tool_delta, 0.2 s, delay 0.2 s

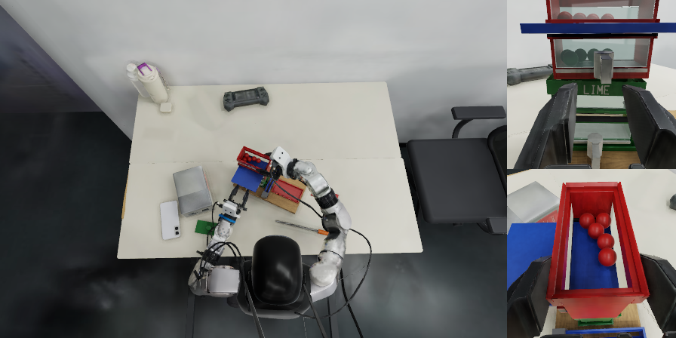R 29 895 348, -80 47 38, 44 3 90, 58. L -42 973 280, 41 -17 90, 91 -2 -42, 31. Camera 1104, 0 94 34, 100 1 0

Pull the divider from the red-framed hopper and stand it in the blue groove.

R506500501500503498459 L500503499499500500501
